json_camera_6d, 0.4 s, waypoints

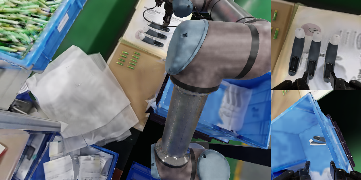R 553 -200 735, -34 50 80, 64 -49 59, 42. L 166 -385 917, -10 24 97, 20 -94 26, 46. Camera 903, -1 -27 -96
{"right": {"position": [0.553, -0.200, 0.735], "rotation": [-0.685, -0.713, 0.153, 0.643, -0.492, 0.587], "gripper": 0.042}, "left": {"position": [0.166, -0.385, 0.917], "rotation": [-0.974, -0.223, -0.047, 0.204, -0.945, 0.257], "gripper": 0.046}}

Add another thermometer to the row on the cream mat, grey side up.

{"right": {"position": [0.553, -0.201, 0.735], "rotation": [-0.685, -0.713, 0.153, 0.643, -0.492, 0.587], "gripper": 0.042}, "left": {"position": [0.255, -0.244, 0.862], "rotation": [-0.984, 0.149, -0.100, -0.170, -0.952, 0.255], "gripper": 0.046}}
